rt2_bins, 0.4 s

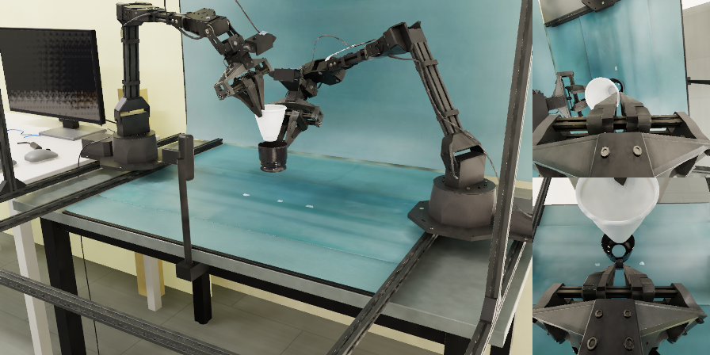R 38 -10 139, -71 -3 -71, -2 100 -2, 17. L -58 -5 238, 17 -41 -90, -96 14 -24, 2. Camera -1149 -686 511, 81 49 -32, 52 -86 -2

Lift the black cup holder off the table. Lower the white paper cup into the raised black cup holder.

0 128 128 128 128 128 128 255 128 125 111 127 128 128 250
